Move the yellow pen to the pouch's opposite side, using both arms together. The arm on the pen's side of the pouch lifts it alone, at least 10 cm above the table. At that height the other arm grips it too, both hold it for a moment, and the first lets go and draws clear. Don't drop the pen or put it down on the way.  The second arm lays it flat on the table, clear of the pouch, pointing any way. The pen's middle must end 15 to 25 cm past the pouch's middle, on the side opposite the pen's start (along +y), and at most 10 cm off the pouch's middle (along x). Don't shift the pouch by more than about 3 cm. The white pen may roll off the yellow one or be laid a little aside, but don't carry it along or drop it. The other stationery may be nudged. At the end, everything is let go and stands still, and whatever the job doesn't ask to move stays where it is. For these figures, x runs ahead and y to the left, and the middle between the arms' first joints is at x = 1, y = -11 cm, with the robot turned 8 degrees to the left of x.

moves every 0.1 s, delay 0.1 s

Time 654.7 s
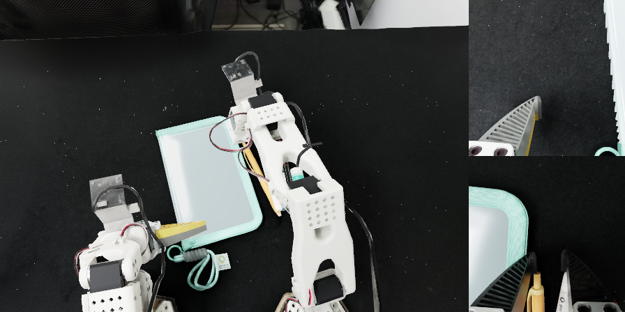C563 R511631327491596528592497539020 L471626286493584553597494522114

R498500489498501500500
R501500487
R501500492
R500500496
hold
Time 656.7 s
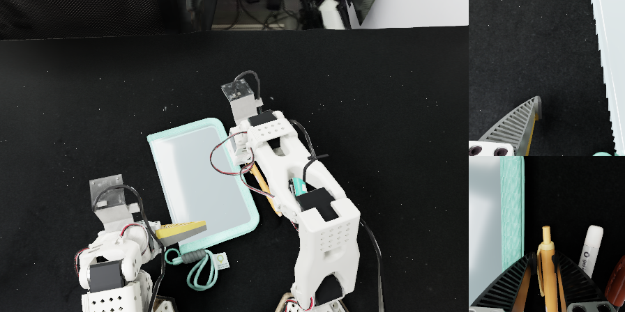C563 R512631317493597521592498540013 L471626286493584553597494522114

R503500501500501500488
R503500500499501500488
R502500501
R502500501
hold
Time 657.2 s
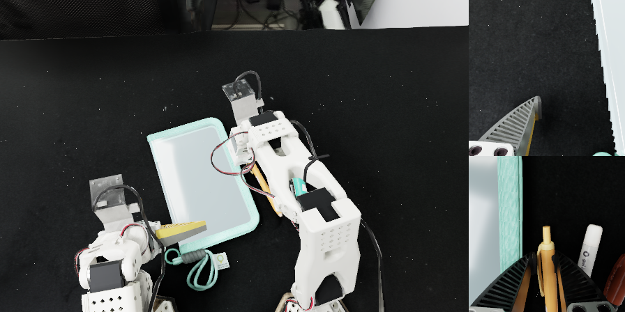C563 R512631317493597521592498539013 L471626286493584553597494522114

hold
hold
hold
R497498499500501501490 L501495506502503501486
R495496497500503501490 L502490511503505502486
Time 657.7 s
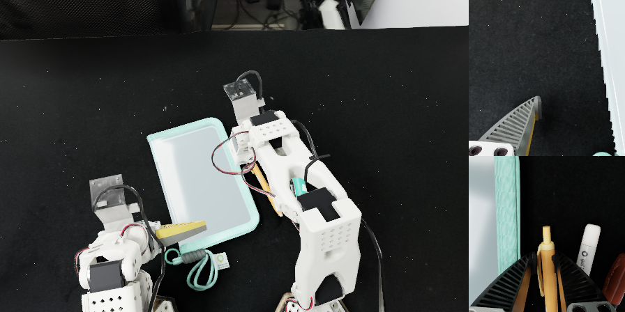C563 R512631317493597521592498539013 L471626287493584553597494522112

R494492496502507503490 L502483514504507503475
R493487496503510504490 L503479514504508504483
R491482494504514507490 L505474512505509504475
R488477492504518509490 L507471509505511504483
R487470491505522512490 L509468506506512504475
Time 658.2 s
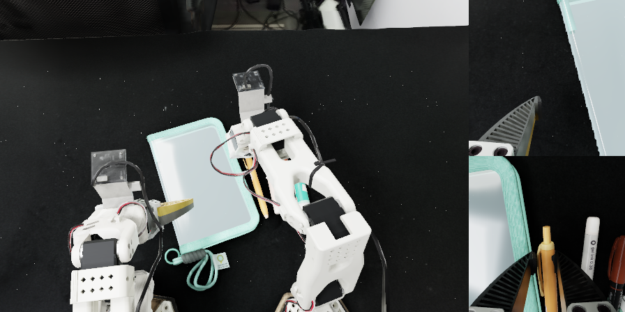C563 R511624317490595529598505518013 L473616293496580560600498509077

R487466490505525515490 L511466504506513504483
R488463491506526517490 L514466501507514504475
R488462493506526519490 L516467498508516504482
R491466495505523518490 L519471496507518504479
R492469497504520516490 L521474494507519503487
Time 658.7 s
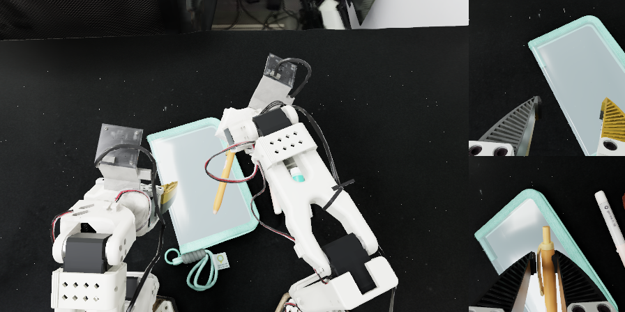C563 R507607313481588544590534472013 L479599293507572570599505484041

R495477498502516513490 L522480493507520503492
R497481499502512511490 L523485492507520502500
R498489499501507507490 L520494494505518502500
R498492500501504504490 L517499496504515502500
R499496499 L510501498502508501500
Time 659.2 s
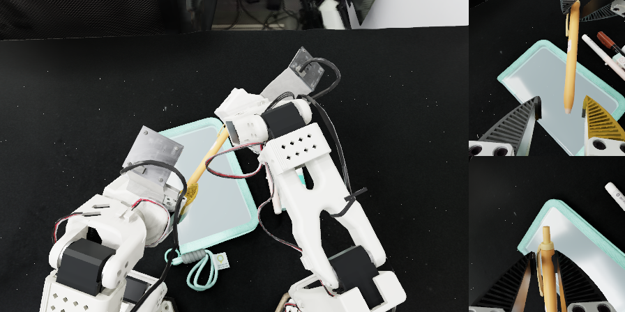C563 R506599313477582552574550454013 L490592290527565571588513454031

R498498499 L504501499501503500500
R498499499
R498499499
R498499499
hold
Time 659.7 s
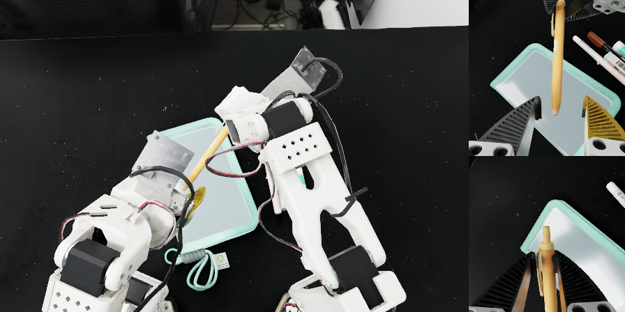C563 R506598313476582552572551453013 L492592290530565570586513451031

hold
hold
L504505507500501501500
L507510514499502502500
L508515515498502503500
L508516515
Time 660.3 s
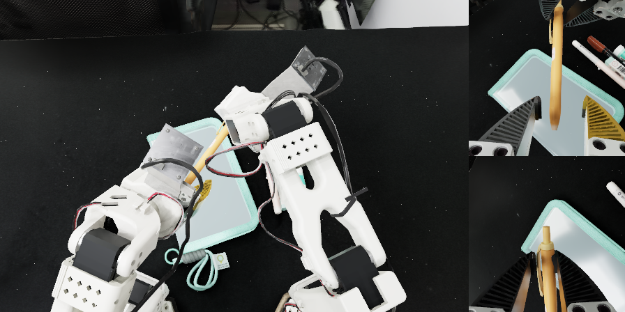C563 R506598313476582552572551453013 L494594293531564570585515449031

L507514512499501501500
L505511508
L504507504499501501486
L503504501499502501486
L502502500499501501474
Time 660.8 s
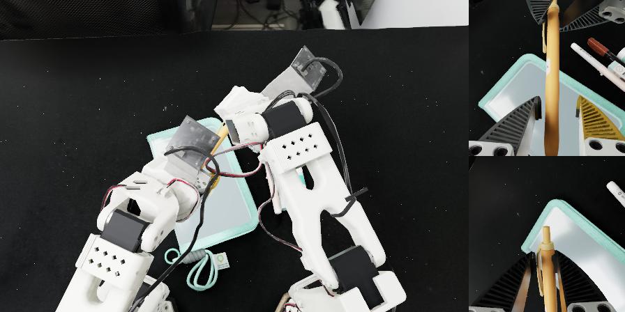C563 R506598313476582552572551453013 L497599298532564569583515447023

L501502500499500500481
L500501500500500500492
L500501501500500500493
L499501501500499500493
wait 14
R498502500500499499514
R497503500499498499514
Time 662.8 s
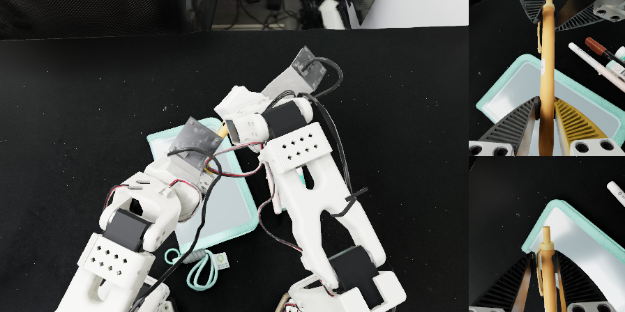C563 R506598313476582552572551453013 L497599298533565569583515446009

R497498498499498500519
R499492498500500500511
R506485493502501501506
R513481489505503502500
R525483489509509504500
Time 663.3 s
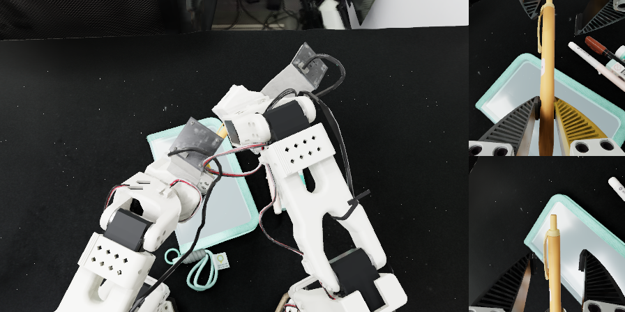C563 R505593310474580554572553456033 L497600298533565569583515446009

R535490490509514504500
R539495493508517503500 L490500500498493499493
R537496494507517502500 L479500501497486498493
R530499496504515501500 L466501502497477496493
R522500498503512501500 L458503502497471496493
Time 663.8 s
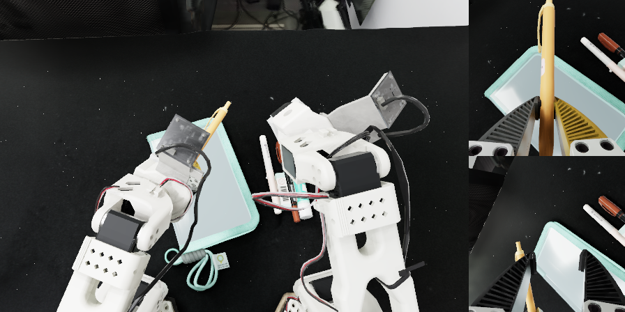C563 R521588305484571569559563449033 L492600298525566571589513456009

R512501500501507500500 L452508502498467495493
R505501501 L449511501499464495493
R503502501 L450518499497465494493
R503502501 L452524498497466494493
R503502501 L458532497497470493493
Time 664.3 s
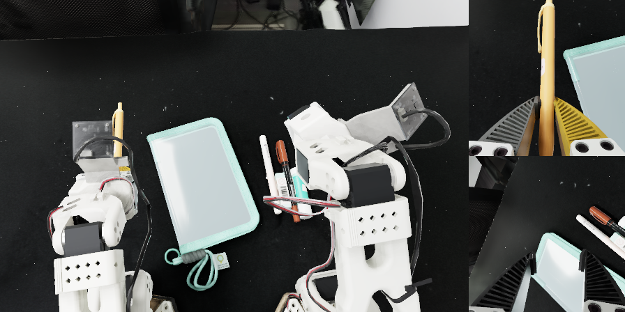C563 R524588304488570571555564447033 L467606299487569572599503515009

R503501502 L462536496497473493493
R503501501 L472537495498480495493
L480537495498485496493
L489531496498491497493
L494525497499495498493
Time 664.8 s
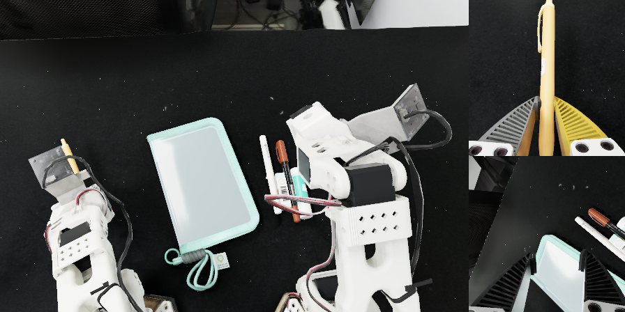C563 R525588304489569571555564446033 L451623299468572561587497549009

L497518498500497499493
L498513498
L498508499
L499505499
L499502499
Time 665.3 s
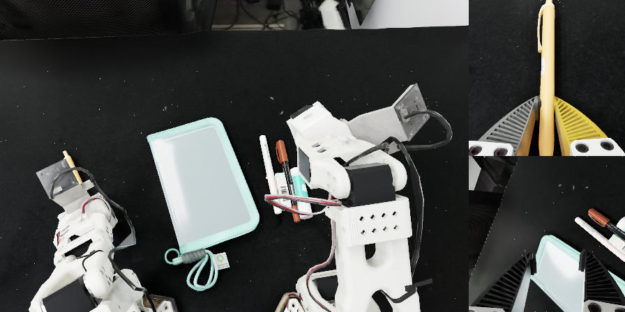C563 R525588304489569571555564446033 L450630299466572560585496552009

L500502498
L500502498
L500502498
L500502498
L500502498
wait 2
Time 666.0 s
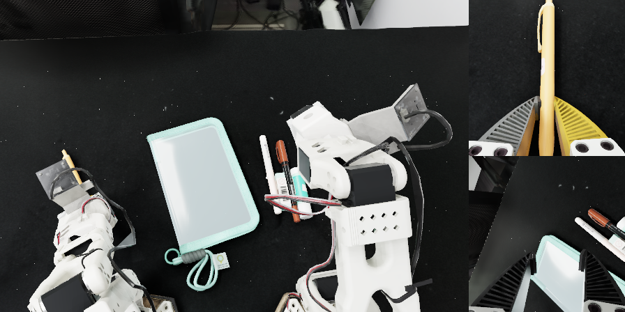C563 R525588304489569571554564446033 L450630299466572561585496552009

hold
L499500499500499500515
L499500499500499500515
L498497500500499500516
L498493501500500500508
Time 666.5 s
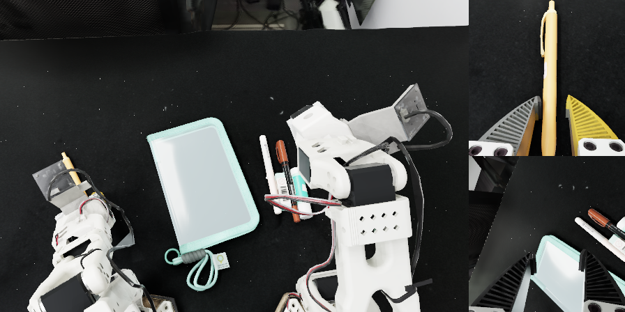C563 R525588304489569571554564446033 L449630298465572560584496554021

L501485496500500500508
L504479491501499501505
L506469487503499502507
L508462485503499502505
L506465488504499503500
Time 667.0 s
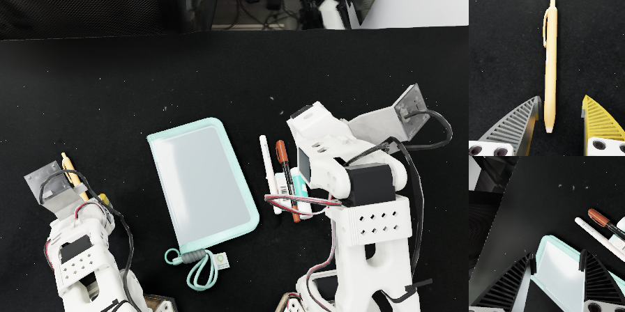C563 R525588304489569571554564446033 L452622293467575557584496555032

L504471491505499504500
L502484495503500502500
L499492500503500502500
L499496501
L499495501
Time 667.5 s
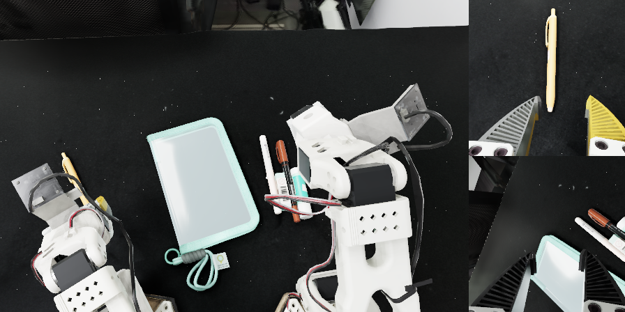C563 R525588304489569571554564446033 L454614289465574558583496555034

L499496501
L499496501
L499497501
L499498501
hold
hold
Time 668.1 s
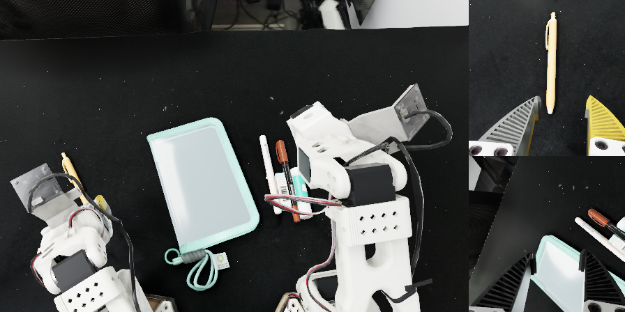C563 R525588304489569571554564446033 L454614289465573559583496555034

hold
hold
hold
hold
hold
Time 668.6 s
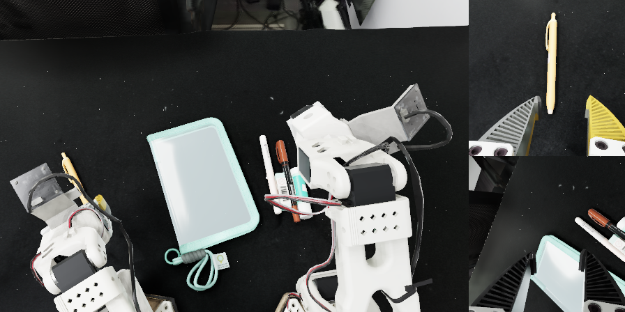C563 R525588304489569571554564446033 L454613289465573559583496555034

hold
hold
hold
hold
hold
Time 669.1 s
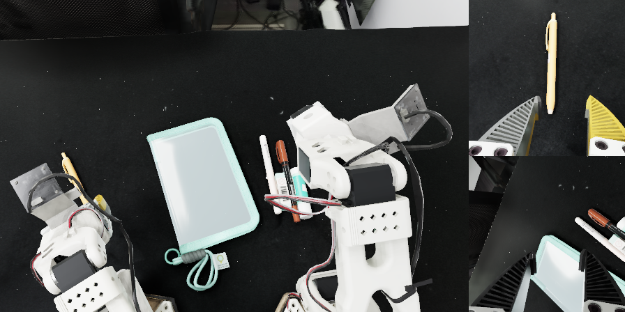C563 R525588304489569571554564446033 L454613289465573559583496555034

done
